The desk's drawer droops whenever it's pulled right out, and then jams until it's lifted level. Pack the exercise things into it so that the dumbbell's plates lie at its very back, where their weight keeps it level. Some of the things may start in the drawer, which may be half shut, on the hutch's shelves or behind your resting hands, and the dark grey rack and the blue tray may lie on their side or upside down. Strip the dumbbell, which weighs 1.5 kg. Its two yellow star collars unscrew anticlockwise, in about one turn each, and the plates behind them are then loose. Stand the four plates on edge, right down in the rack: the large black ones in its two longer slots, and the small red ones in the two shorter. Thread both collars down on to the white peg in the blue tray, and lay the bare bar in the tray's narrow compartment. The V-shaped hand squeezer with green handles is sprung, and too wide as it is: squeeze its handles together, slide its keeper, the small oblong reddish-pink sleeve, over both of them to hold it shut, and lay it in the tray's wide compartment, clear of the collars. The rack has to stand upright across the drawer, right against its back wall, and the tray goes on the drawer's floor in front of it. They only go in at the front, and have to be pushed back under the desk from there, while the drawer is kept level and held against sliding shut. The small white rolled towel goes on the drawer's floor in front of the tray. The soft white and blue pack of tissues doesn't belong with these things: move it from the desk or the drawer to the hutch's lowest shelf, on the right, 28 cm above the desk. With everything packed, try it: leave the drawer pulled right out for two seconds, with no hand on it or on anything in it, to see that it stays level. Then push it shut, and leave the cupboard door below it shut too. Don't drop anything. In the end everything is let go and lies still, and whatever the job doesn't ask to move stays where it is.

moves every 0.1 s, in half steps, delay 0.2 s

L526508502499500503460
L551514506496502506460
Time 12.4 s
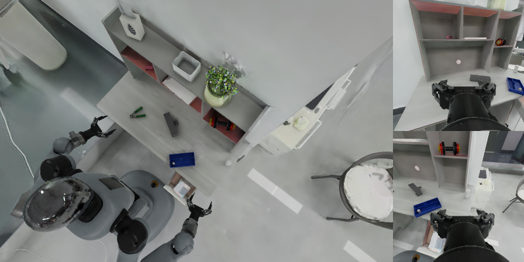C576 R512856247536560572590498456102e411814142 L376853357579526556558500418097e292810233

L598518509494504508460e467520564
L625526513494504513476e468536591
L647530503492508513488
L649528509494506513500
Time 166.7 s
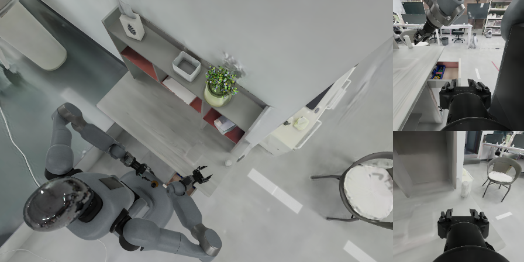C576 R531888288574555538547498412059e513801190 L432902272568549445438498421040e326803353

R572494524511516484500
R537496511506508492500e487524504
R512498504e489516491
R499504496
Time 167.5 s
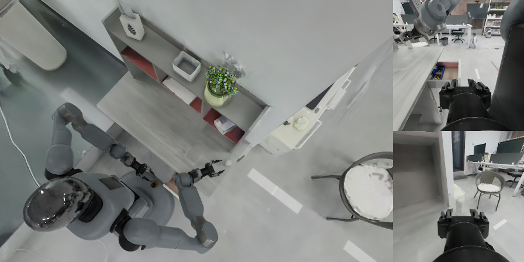C576 R546887293584542533536501407059e510810195 L432902272568549445438498422040e326803353

R535520516
R546520518
R545518521
R532512514e491516503
R520506508e489516499
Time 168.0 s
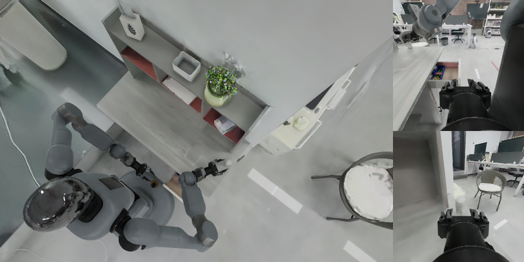C576 R554891296584543533537501407059e510811197 L432902272568549445438498422040e326803353

R507506502498500501460
R501504502498500501460
R497500503500500500460
R497500503503500501470
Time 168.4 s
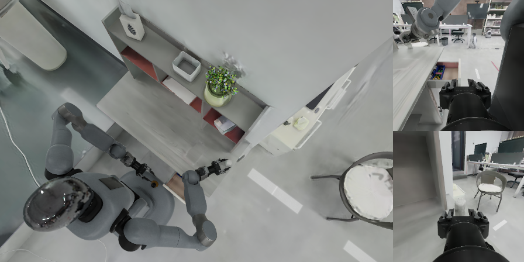C576 R556892297584543533537500407030e509812197 L432902272568549445438498422040e326803353

R499500503503500501475
R499500503500500500475
R498500501500500500475
hold
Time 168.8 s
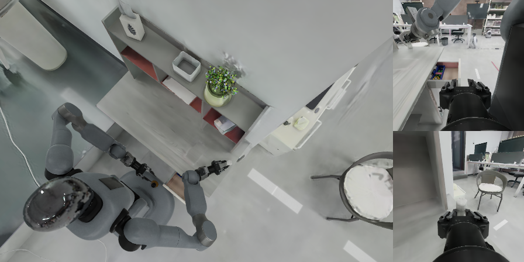C576 R556892297584543533537501407026e509812196 L432902272568549445438498422040e326803353

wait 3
R498478501
R498458501
R488446496501506508490
R473446488502510518490
R442460478507518533490
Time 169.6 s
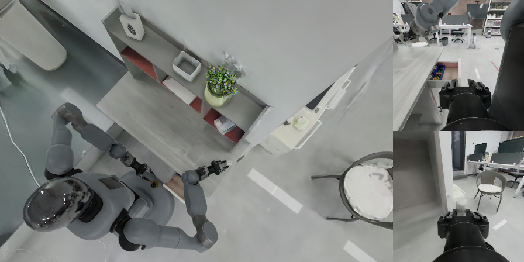C576 R555887296584545531534500406026e510810194 L432902272568549445438498422040e326803353

R422476463508526548490e495496466
R409482463510528554490e491500467
R410484459510530554490
R407486457509528552490
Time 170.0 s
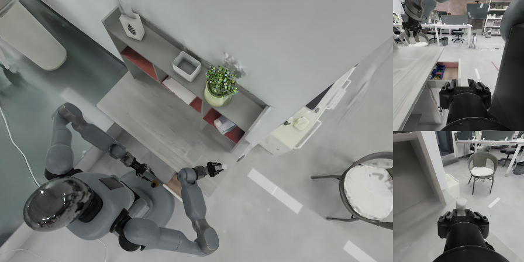C576 R540883288569569519515512402026e510807189 L432902272568549445438498422040e326803353

R407486457509528552490
R405488456507528552490
R405490456507530552490
R402498455509530552490
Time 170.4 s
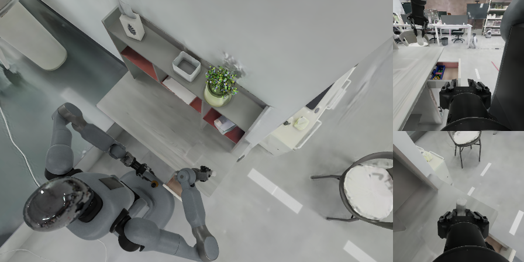C576 R519882278539591511486518403026e509804181 L432902272568549445438498422040e326803353

R402502453511528551490
R400516449511528551490
R400526447511528551490
R399542445510526549490
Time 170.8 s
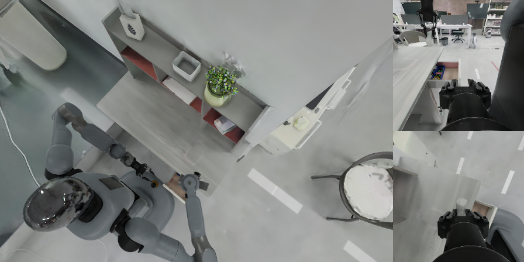C576 R497883270503599514459514410025e504801169 L432902272568549445438498422040e326803353

R403552444510526547490e376576407
R415568455508522542490e374588429
R439580464506520532490e395566453
R470588481502512518490
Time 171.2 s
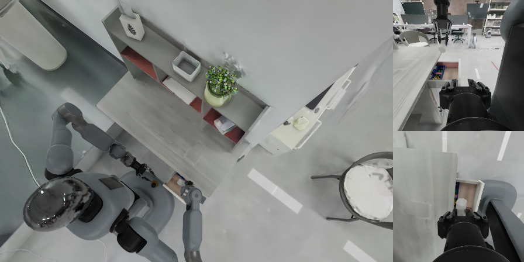C576 R477893261474593524442505418025e491806156 L432902272568549445438498422040e326803353

R487592492501506510490
R498594501e437570519
R501596502e427580529
R498596507
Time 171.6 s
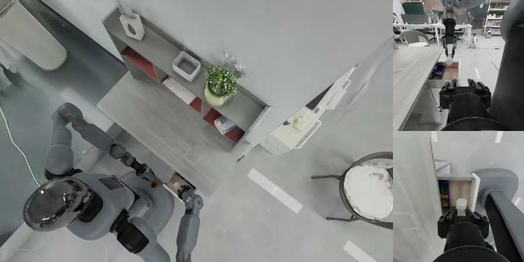C576 R473911258468591527439502421025e477818154 L432902272568549445438498422040e326803353

R503596503
R503578503e459548535
R501560502e455544530
R498534507
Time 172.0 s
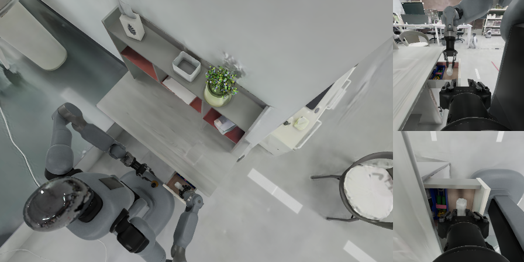C576 R473930259467591527438501421025e468829159 L432902272568549445438498422040e326803353

R503520501
R503508503
R501504502e491508505
Re491508505
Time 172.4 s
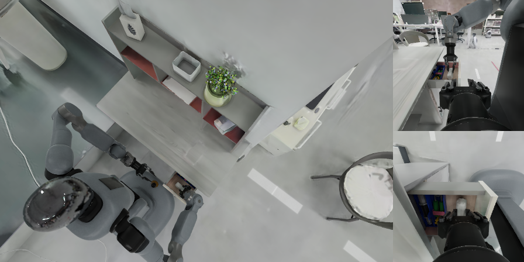C576 R473935259467590527437500422025e463833162 L432902272568549445438498422040e326803353

hold
hold
hold
R498500501498500501521
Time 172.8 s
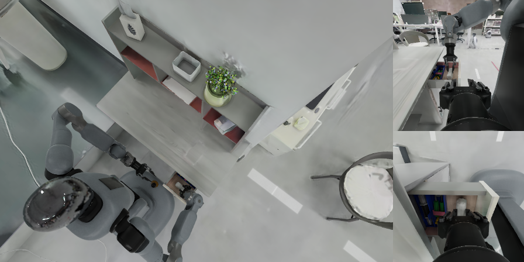C576 R473935259467590527437500422026e462834163 L432902272568549445438498422040e326803353

R498500501498500501521
R501498504500500500517
R501500502502500499505
hold
hold
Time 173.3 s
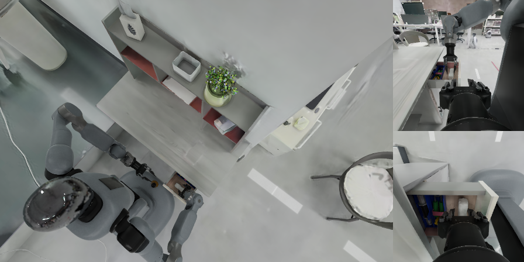C576 R473935259467590527437500422044e462834163 L432902272568549445438498422040e326803353

hold
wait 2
R504474499
R506450498
R511426496
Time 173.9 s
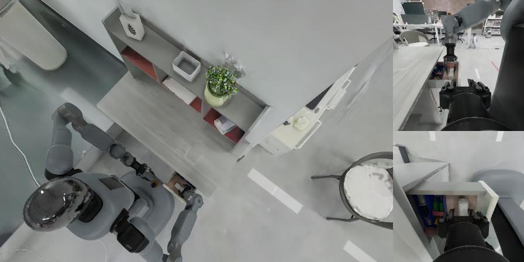C576 R473933259466590527437500422044e462833161 L432902272568549445438498422040e326803353

R509414495
R511414494501496496500e503480478
R508418493501494496500e506480479
R494446487503472484486
